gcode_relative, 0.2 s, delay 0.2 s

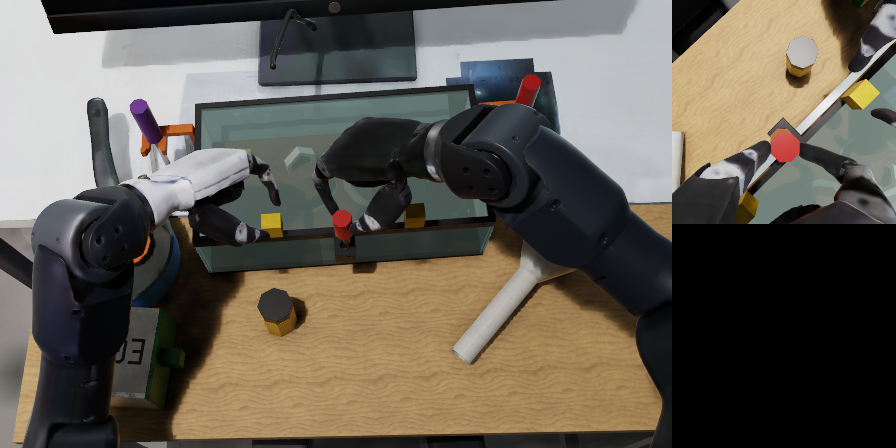R 465 6 167, -26 22 -94, 68 74 -1, 19, tips 15 96 170, 16 134 185, 0 93 117, -19 97 120, -36 103 117. L 479 88 151, -20 -61 -77, 95 -30 -1, 34, tips -3 92 164, -3 145 176, 10 97 112, 24 100 112, 41 104 109. Camera 148 -4 874, 40 2 -91, -2 -100 -4

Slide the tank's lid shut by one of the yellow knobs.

T1 G91 G1 X0.0 Y0.0 Z-2.1 A1.3 B-0.9 C0.0 S0.0
T2 G91 G1 X0.0 Y0.1 Z0.5 A0.0 B0.0 C0.0 S39.9
